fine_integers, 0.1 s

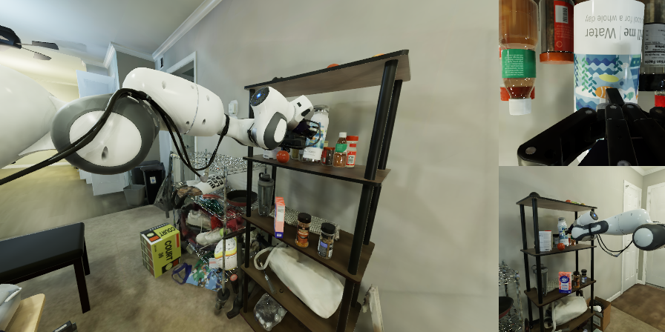R 978 -23 121, 95 -1 -32, 1 100 0, 0. Camera 289 -379 124, 67 71 -20, 73 -68 5
97804,-2336,12101,101,19002,-98,0

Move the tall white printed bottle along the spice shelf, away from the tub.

97806,-2337,12114,101,18999,-98,4000
